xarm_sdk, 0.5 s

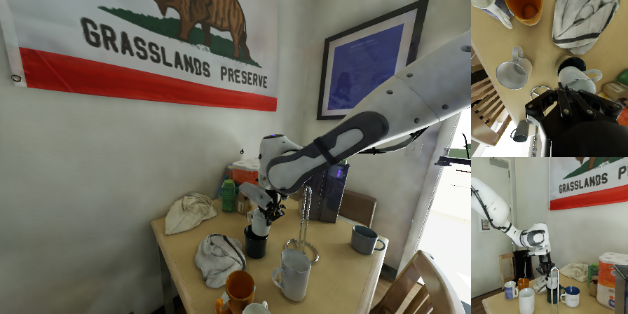R 675 81 172, 7 -10 -99, 99 -8 7, 7. Camera 344 507 544, 77 -60 -21, -61 -79 1
arm.set_servo_cartesian([674.6, 81.2, 172.0, 175.7, 5.4, 84.9])
arm.set_gripper_position(69)

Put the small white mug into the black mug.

arm.set_servo_cartesian([688.7, 82.6, 172.2, 174.4, 6.0, 87.3])
arm.set_gripper_position(0)
